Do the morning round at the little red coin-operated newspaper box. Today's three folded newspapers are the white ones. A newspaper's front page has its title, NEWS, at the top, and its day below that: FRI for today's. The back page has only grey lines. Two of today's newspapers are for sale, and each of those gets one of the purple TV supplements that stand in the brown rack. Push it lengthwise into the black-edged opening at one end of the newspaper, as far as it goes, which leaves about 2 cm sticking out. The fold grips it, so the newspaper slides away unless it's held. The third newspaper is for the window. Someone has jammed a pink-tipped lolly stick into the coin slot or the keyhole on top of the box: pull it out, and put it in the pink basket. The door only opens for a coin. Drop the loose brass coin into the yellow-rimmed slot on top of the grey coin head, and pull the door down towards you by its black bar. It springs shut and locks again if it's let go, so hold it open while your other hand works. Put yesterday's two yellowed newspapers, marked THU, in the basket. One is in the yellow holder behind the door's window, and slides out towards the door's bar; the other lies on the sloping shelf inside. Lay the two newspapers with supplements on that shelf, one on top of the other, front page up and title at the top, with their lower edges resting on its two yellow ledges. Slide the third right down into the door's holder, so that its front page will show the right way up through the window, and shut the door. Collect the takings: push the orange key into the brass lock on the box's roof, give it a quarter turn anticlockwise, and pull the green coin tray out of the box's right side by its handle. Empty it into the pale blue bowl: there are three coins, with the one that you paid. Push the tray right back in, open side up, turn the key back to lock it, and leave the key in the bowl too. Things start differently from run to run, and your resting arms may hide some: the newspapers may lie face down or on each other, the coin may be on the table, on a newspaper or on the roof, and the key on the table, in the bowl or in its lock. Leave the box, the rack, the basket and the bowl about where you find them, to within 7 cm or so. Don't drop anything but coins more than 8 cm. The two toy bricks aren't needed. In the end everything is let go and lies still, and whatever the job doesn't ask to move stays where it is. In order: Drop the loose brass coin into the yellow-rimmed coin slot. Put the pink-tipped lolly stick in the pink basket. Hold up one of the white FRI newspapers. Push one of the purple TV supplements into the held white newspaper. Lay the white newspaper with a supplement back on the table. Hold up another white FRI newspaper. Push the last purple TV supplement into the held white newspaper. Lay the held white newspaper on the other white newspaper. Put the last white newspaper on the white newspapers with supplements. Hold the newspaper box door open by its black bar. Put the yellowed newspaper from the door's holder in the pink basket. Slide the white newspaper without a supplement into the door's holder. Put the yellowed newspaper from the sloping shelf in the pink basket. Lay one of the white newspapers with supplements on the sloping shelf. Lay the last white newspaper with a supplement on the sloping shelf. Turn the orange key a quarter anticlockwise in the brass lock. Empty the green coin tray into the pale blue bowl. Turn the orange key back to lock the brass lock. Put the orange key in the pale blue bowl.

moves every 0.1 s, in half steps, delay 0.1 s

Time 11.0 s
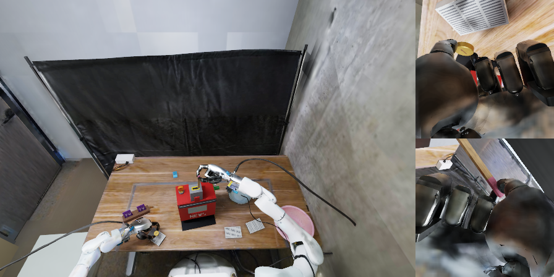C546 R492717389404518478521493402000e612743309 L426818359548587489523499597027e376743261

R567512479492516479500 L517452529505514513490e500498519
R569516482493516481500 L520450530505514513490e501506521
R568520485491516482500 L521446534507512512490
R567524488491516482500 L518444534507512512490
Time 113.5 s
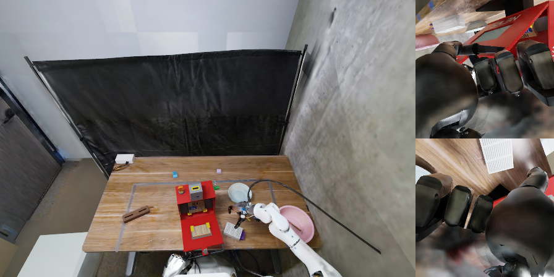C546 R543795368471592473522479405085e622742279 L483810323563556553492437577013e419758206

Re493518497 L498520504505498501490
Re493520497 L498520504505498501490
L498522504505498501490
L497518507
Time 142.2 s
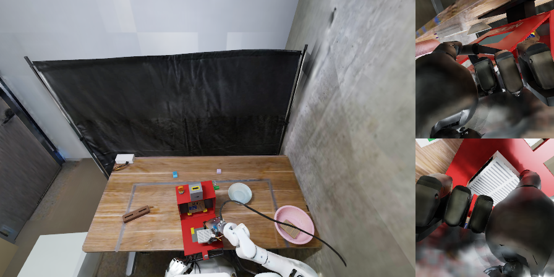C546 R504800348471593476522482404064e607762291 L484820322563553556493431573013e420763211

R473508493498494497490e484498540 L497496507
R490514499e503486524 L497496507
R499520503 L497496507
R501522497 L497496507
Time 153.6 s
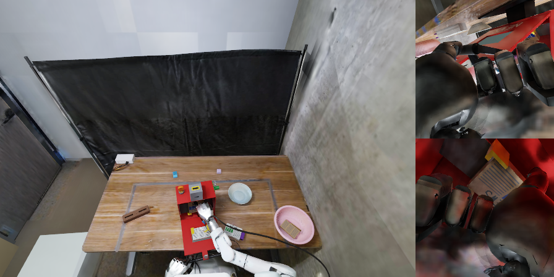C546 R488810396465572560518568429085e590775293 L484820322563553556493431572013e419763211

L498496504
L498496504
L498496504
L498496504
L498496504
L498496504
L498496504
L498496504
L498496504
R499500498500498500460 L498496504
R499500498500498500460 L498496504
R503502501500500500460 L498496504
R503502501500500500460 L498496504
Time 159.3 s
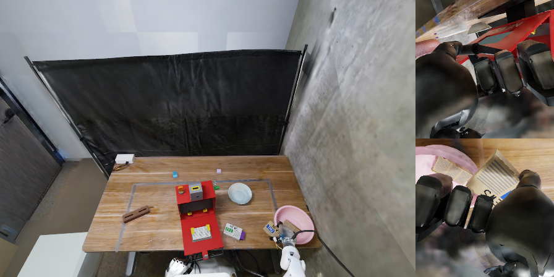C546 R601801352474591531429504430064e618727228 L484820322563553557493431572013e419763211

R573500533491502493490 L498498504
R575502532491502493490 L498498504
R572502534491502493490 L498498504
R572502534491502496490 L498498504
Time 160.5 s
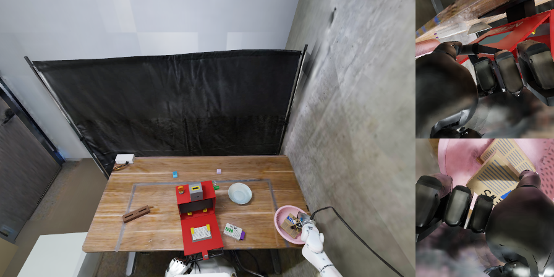C546 R637812369483598514428497431064e626725251 L484820322563553557493431572013e419763211

R499550498e497522511 L498498504
R498528501e496520505 L498498504
R498522501 L498498504
R499522503 L496498505
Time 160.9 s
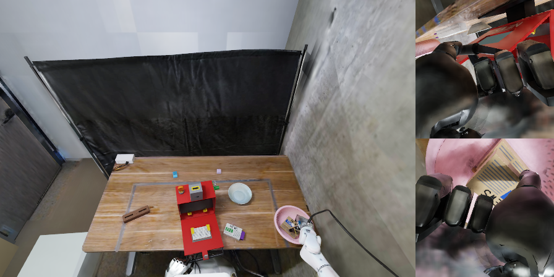C546 R637820368483598513428496431064e626728253 L484820322563553557493431572013e419763211

R498524501 L498498504
R498520501 L498498504
R498518501 L498498504
R498516501 L498498504
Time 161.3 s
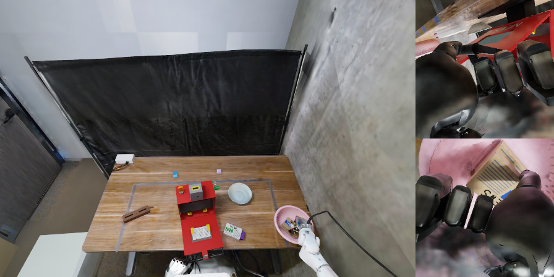C546 R638825368483598513427497431064e626729255 L484820322563553557493431572013e419763211

R496516500 L496498505
R497516502 L498498504
R497512502e497516499 L498498504
R498504501e496514498 L498498504
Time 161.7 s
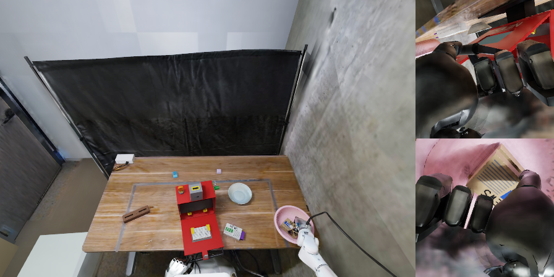C546 R637827368483598513428496431064e625730255 L484820322563553557493431572013e419763211

L498498504
L498498504
L498498504
L498498504
L498498504
L498498504
L498498504
L496498505
L496498505
L498498504
L498498504
L498498504
R500500500500500500527 L498498504
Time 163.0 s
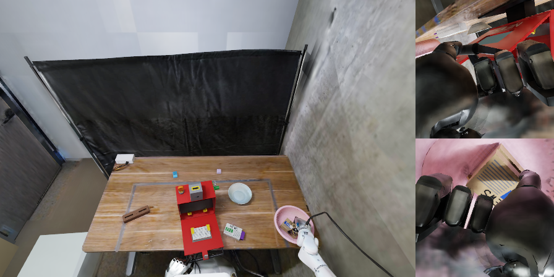C546 R637827368483598513428496431064e625731255 L484820322563553557493431572013e419763211

R500500500500500500527 L498498504
R500500500500500500520 L498498504
L496498505
L496498505
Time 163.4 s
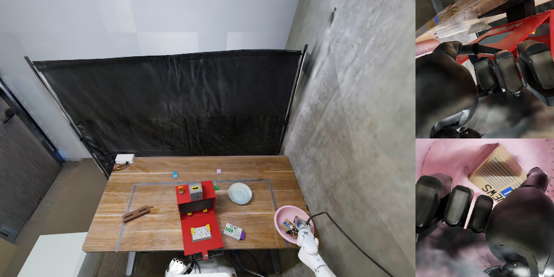C546 R637827368483598513428496431085e625731255 L484820322563553557493431572013e419763211

L498498504
L498498504
L498498504
L498498504
R500472500 L498498504
R500444500 L498498504
R503424505 L496498505
R504422502 L498498504
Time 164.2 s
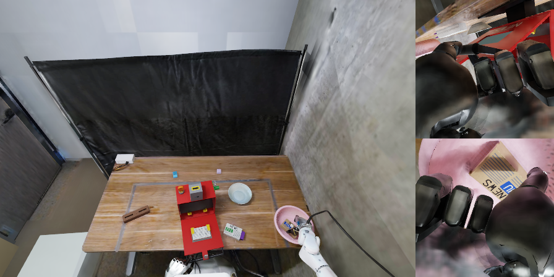C546 R637821368482598512428496431085e625730253 L484820322563553557493431572013e419763211

R500424504499500498500 L498498504
R495424508498496497500 L496498505
R474440523492486491500 L498498504
R456458531486478488500 L498498504
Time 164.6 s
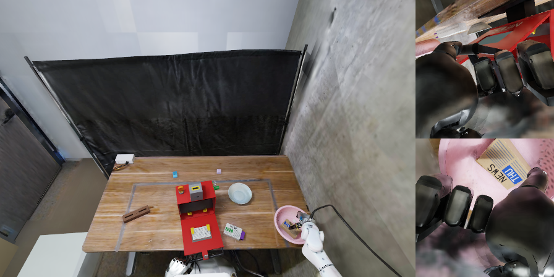C546 R635806369484598508430495428085e626725254 L484820322563553557493431572013e419763211

R439474534483472487500 L496498505
R438482533483472487500 L498498504
R435488527483474487500 L498498504
R434490523485474486500e498492559 L496498505
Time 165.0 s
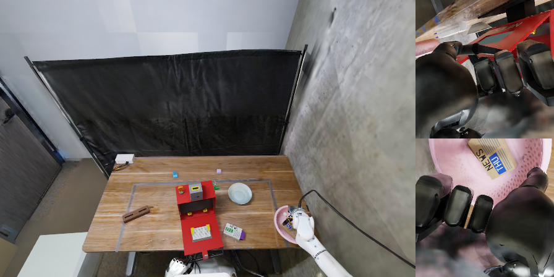C546 R624803374492600495443491418085e627720263 L484820322563553557493431572013e419763211

R431494518487476487500e496496551 L496498505
R425496515489476490500 L498498504
R425498510490478492500 L498498504
R428500504491480493500 L498498504
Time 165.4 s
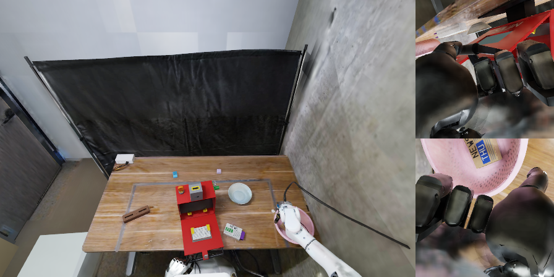C546 R610801377502599485456488411085e627718274 L484820322563553557493431572013e419763211

R429504498494484494500 L498498504
R428506497497486495500 L496498505
R425506496499486498500 L496498505
R424504494500488500500 L498498504
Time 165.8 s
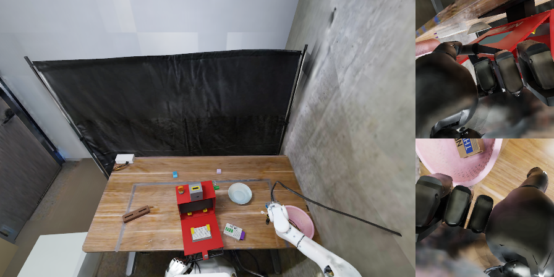C546 R596803376508598482466485407085e626720281 L484820322563553557493431572013e419763211

R427506490502492503500 L498498504
R427508488503494505500 L496498505
R431508486506496506500e496542512 L496498505
R429510482506496506500e492562502 L498498504
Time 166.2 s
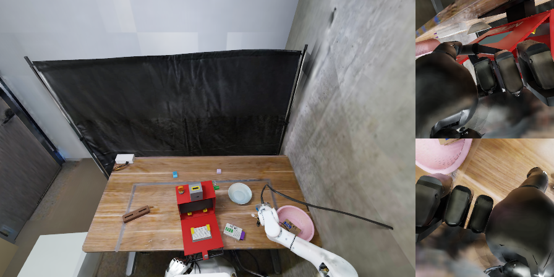C546 R582804374507598484471487405085e625724285 L484820322563553557493431572013e419763211

R425516475504500511500 L498498504
R425516475507502515500 L498498504
R427514476509504515500 L498498504
R428514473509504515500e479570485 L496498505
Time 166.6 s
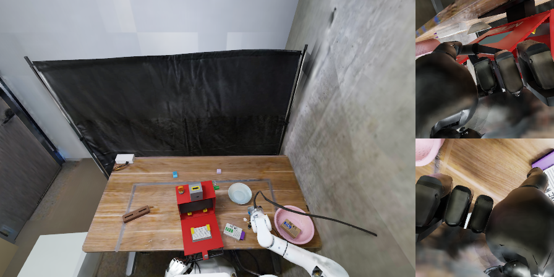C546 R569806371501600490471491405085e623736285 L484820322563553557493431572013e419763211

R432516473508504516500e477570481 L496498505
R442518474506506517500 L498498504
R454514478505506513500 L498498504
R473508486502504508500 L496498505
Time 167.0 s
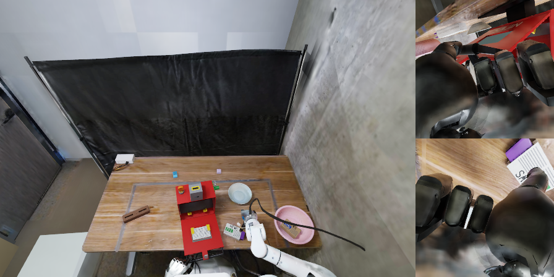C546 R557807367490599498468495405085e619747282 L484820322563553557493431572013e419763211

R477508488500504507500 L496498505
R480504493504504507500 L498498504
R477504493504504507500e487530482 L498498504
R481506492502504508500e486528480 L496498505
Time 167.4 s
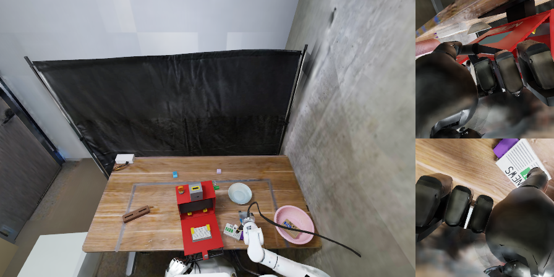C546 R552808366485599502466497406085e617752281 L484820322563553557493431572013e419763211

R483508491500502507500 L496498505
R489504493502502503500 L498498504
R488502496505504504500 L498498504
R485506490501504506500e486524480 L496498505
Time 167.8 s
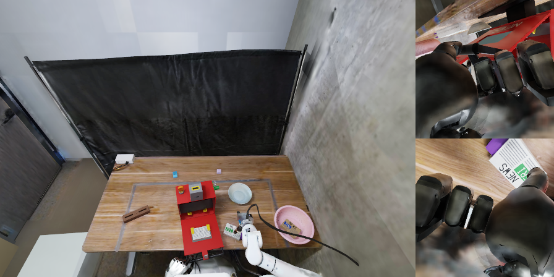C546 R549808365482598504465497407085e615756279 L484820322563553556493431572013e419763211

R491506493e488518484 L496498505
R498504497 L498498504
L498498504
L496498505
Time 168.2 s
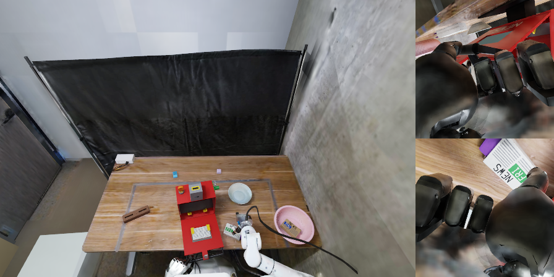C546 R547809364480598504464496407085e613759276 L484820322563553556493431572013e419763211

L496498505
L498498504
L498498504
L496498505
L496498505
L498498504
L498498504
L496498505
L496498505
R498526501500498500500 L498500504
R497550499 L498500504
R498566492497496499500 L496498505
R497566490 L496498505
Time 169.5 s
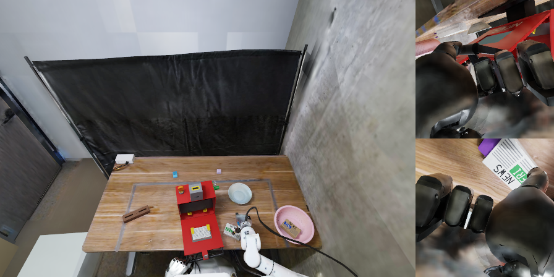C546 R547814365480598505465497407085e612760274 L484820322563553557493431572013e419763211

R498544492e487516475 L498500504
R498538492e487516478 L498500504
R500534496 L496498505
R501536495 L496498505
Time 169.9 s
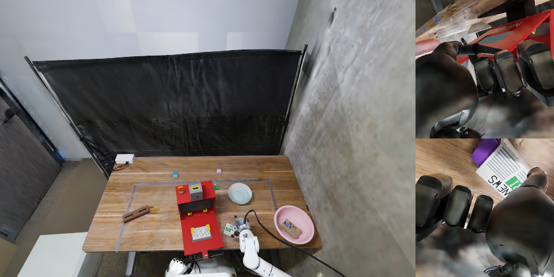C546 R547823365480598504466497406085e610763270 L484820322563553557493431572013e419763211

R500530496 L498500504
R497520495 L498500504
R497516495 L496500505
R498516497 L496500505
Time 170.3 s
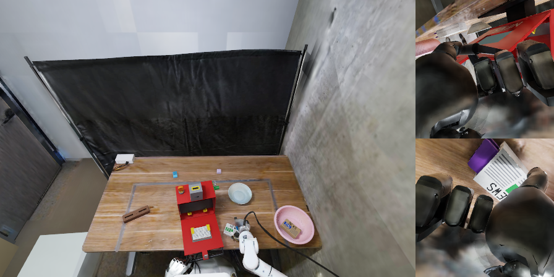C546 R547827365480598504465497406085e609764269 L484820322563553557493431572013e419763211

R498518497 L498498504
R499520494 L498500504
R497520495 L496500505
R499516494 L496500505
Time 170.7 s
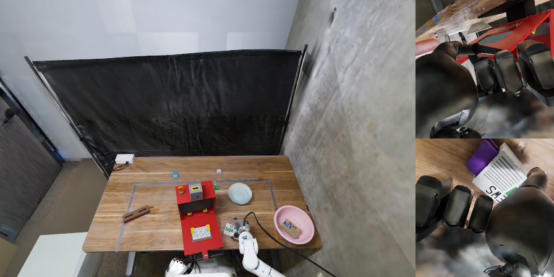C546 R547831365480598504465497406085e608765268 L484820322563553557493431572013e419763211

R497510495 L498498504
R497506495 L498498504
R498502497 L496500505
L496500505
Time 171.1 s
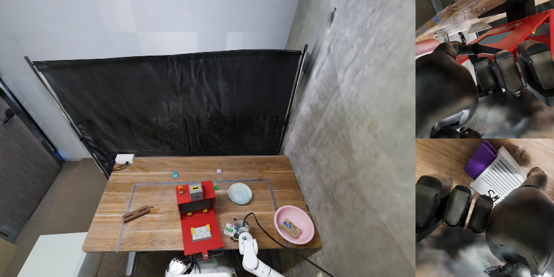C546 R547832365480598504465496406085e608765268 L484820322563553557493431572013e419763211

R498502497 L498500504
R498502497 L498500504
L496500505
L496498505
L498500504
L498500504
L496500505
L496500505
L498500504
R500500500500498500460 L498500504
R500500500500498500460 L496500505
R503498501500500500460 L496500505
R501498502500500500460 L498500504
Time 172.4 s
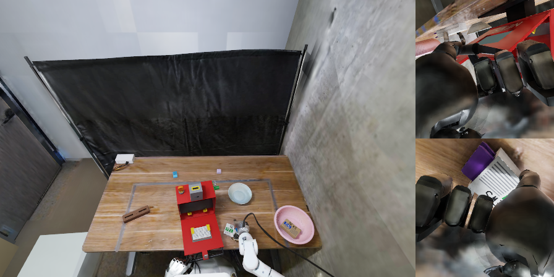C546 R547832364480598503466496406064e608765268 L484820322563553557493431572013e419763211

R501500502500500500460 L498500504
L496500505
L496500505
L498500504
L498500504
R501470502 L496500505
R500442500 L496500505
R498422504505500501490 L498500504
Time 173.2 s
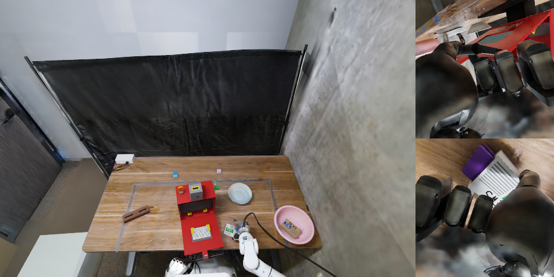C546 R547827363480598502466495406064e609764268 L484820322563553557493431572013e419763211

R495422499508500502490 L498500504
R488432479519500505490 L496500505
R478444464529498510490 L496500505
R466458459531494512490 L498500504
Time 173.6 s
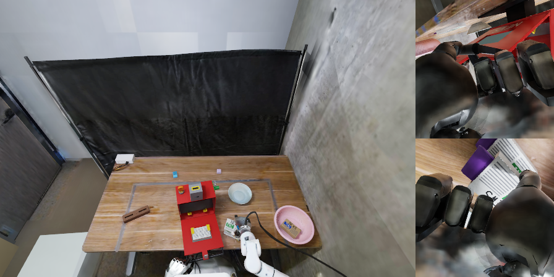C546 R544812363476596517467509406064e612760265 L484820322563553557493431572013e419763211

R463462469531492509490e496486416 L498500504
R455464492529488506490e490498441 L496500505
R451468508526486505490 L496500505
R450472525525486503490 L498500504
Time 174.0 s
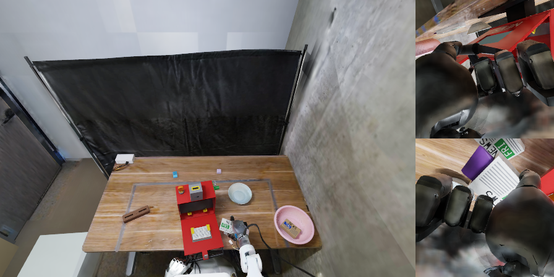C546 R537804361470589534473526408064e612758254 L484820322563553557493431572013e419763211

R447480529523486503490 L498500504
R444484536522484498490 L496500505
R444484538521484497490 L496500505
R441490538520484495490 L498500504
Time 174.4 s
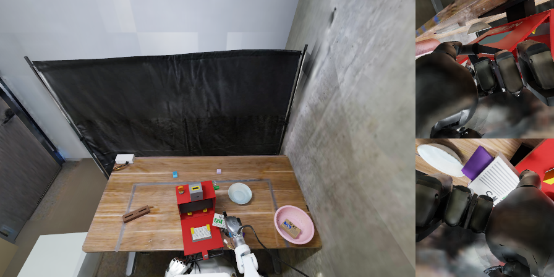C546 R525799369465582546484543411064e608763256 L484820322563553557493431572013e419763211

R439492539519484493490 L498500504
R434498535518484491490 L496500505
R433500533518484491490 L496500505
R431506525517482490490 L498500504
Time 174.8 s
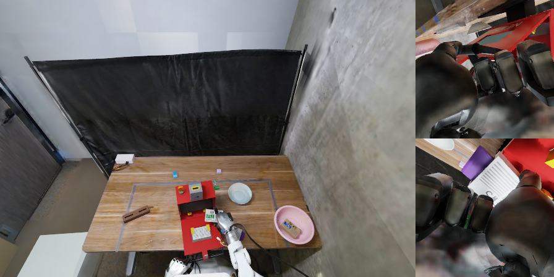C546 R514798375464577553495555416064e604768261 L484820322563553557493431572013e419763211

R431510521516482488490 L498500504
R428514513518484487490 L496500505
R428516508518486487490 L496500505
R452516501508490493490 L498500504
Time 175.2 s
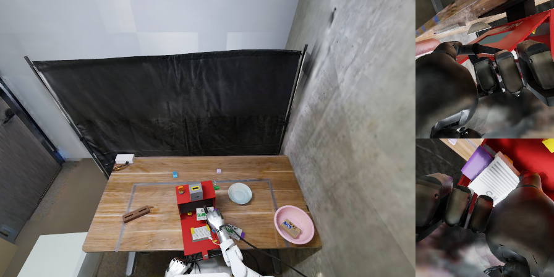C546 R501800379465573558510565424064e598774267 L484820322563553557493431572013e419763211

R463512513504494495490 L498500504
R465506523508494493490 L496500505
R465506523506494494490 L496500505
R479502524 L498500504
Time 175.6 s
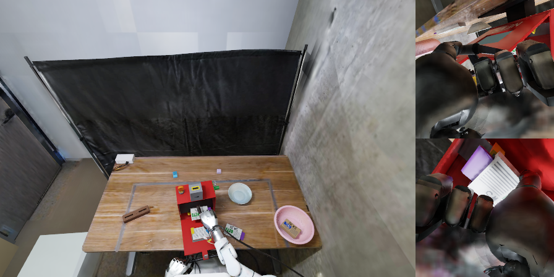C546 R494802382466572560517567428064e593777271 L484820322563553557493431572013e419763211

R488498523 L498500504
R492498521 L496500505
R494500517 L496500505
R496500516 L498500504
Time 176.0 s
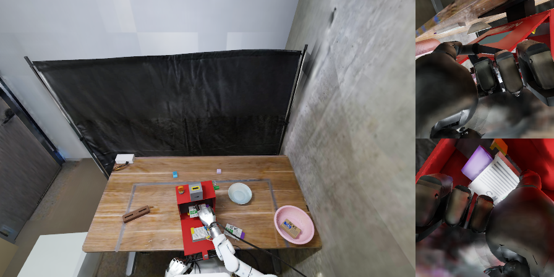C546 R491802386466572560518568429064e591778275 L484820322563553557493431572013e419763211

R496498516 L498500504
R496496516 L496500505
R496496516 L496500505
R496498509 L498500504
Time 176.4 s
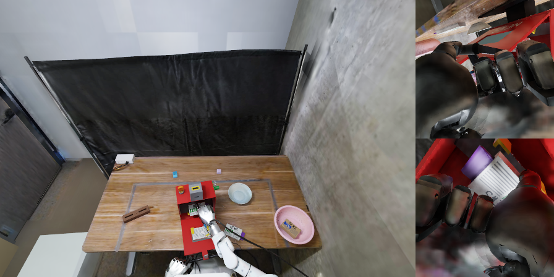C546 R491803389466572560518568429064e590779277 L484820322563553557493431572013e419763211

R498498504 L498500504
L496500505
L496500505
L498500504
L498500504
L496500505
L496500505
L498500504
L498500504
L496500505
L496500505
L498500504
R497512511 L498500504
R494522517 L496500505
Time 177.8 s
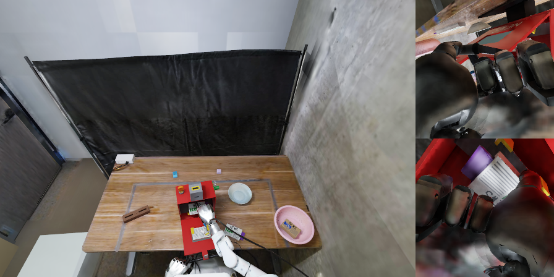C546 R490803390466572560518568429064e589779278 L484820322563553557493431572013e419763211

R495524519 L496500505
R496520516 L498500504
R497516514 L498500504
R496514509 L496500505
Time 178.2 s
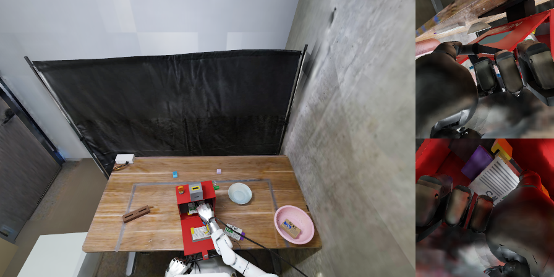C546 R490807394466572560518568429064e587780279 L484820322563553557493431572013e419763211

R498512508 L496500505
R498512508 L498500504
R498512508 L498500504
R497510507 L496500505
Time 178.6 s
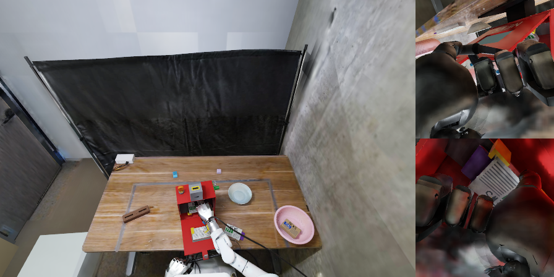C546 R489809395466572560518568429064e585780280 L484820322563553557493431572013e419763211

R497506502 L496500505
L498500504
L498500504
L496500505
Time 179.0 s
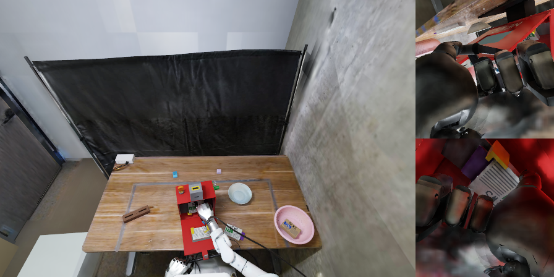C546 R489810396466572560518568429064e585781281 L484820322563553557493431572013e419763211

L496500505
L498500504
L498500504
L496500505
L496500505
L498500504
L498500504
L496500505
L496500505
R500500500500502500527 L498500504
R500500500500502500527 L498500504
R502500499499500498520 L496500505
L496500505
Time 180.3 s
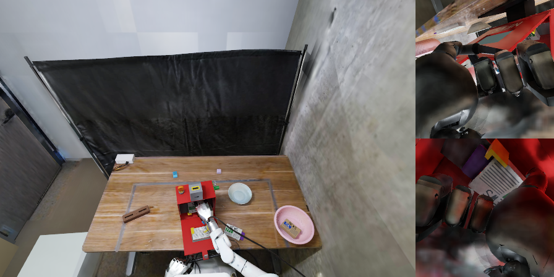C546 R488810396466572560517568429084e584781281 L484820322563553557493431572013e419763211

L498500504
L498500504
L496500505
L496500505
L498500504
R506480483 L498500504
R511460463 L496500505
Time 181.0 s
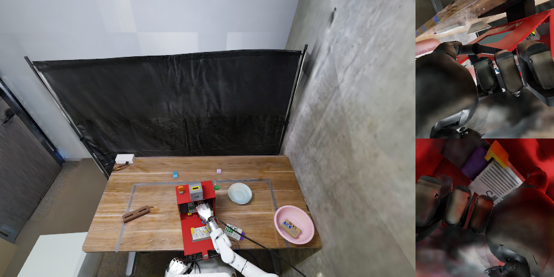C546 R489809395466573560518567428085e586780279 L484820322563553557493431572013e419763211

R512460446 L496500505
R511472437 L498500504
R512492430 L498500504
R510502427495500503500 L496500505
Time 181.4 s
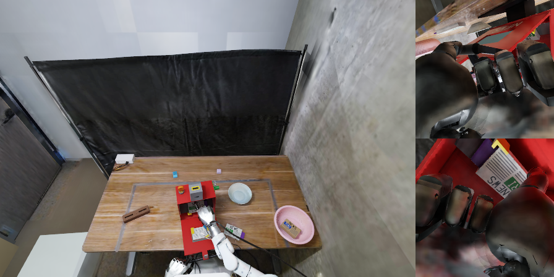C546 R491802386467572561518568429085e590778275 L484820322563553557493431572013e419763211

R496508446478500506500 L496500505
R482506469465502507500 L496500505
R488492484466504509500 L498500504
R497484488467504511500 L498500504
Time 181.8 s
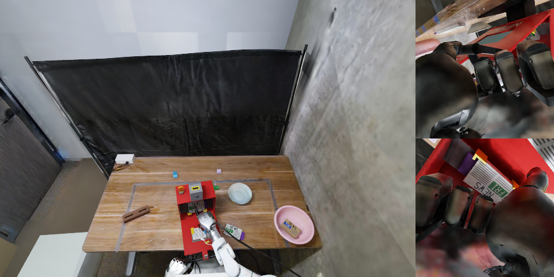C546 R491804376465581547515555418085e592778271 L484820322563553557493431572013e419763211

R520488483466508509500 L496500505
R534486479468512510500 L496500505
R550492475471514510500 L498500504
R560498471472514508500 L496500505
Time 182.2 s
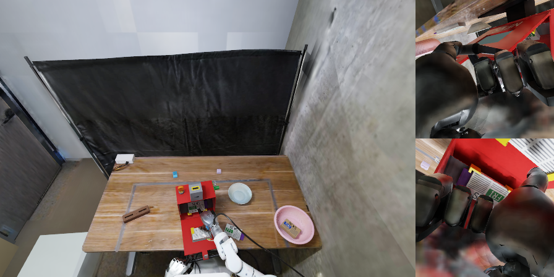C546 R495803372461588529507534406085e593777272 L484820322563553557493431572013e419763211

R565502473476514503500 L496500505
R566500477480514502500 L498500504
R567504476482516501500 L496500505
R569506479484516500500 L496500505
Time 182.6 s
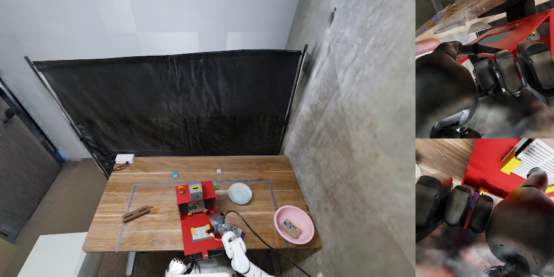C546 R507803366461591518496518402085e598774268 L484820322563553557493431572013e419763211

R568508481486516499500 L498500504
R571510483486516497500 L496500505
R568512485486516497500 L496500505
R570512488488516496500 L498500504
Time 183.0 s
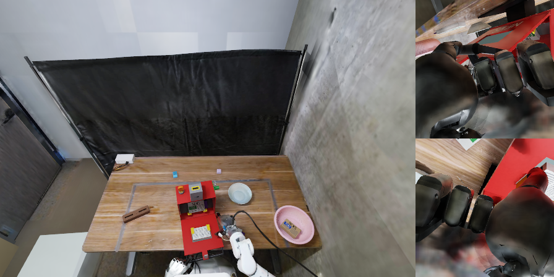C546 R521805363464592512486508401085e603769265 L484820322563553557493431572013e419763211

R569514494487516494500 L496500505
R570516496488516491500 L496500505
R542510500494510494500 L498500504
R537512503494510494500 L496500505
